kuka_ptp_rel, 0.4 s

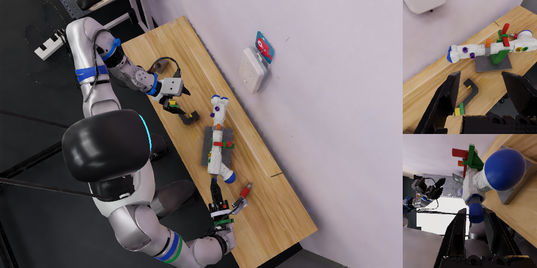R joints -39 -43 76 51 97 29 78, 219 -75 111, 11 99 -9, 14 -11 -98, 23. L joints 13 114 -39 -42 -74 -23 10, 203 182 210, 68 -37 -63, -49 -87 -1, 60. Camera 148 -161 1067, 8 26 -96, 95 -30 0

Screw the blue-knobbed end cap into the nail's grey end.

R: PTP_REL {A1 -0.17, A2 -0.36, A3 -0.13, A4 -0.66, A5 0.19, A6 -0.41, A7 -0.12}
R: GRIP(41.3)
L: GRIP(59.8)
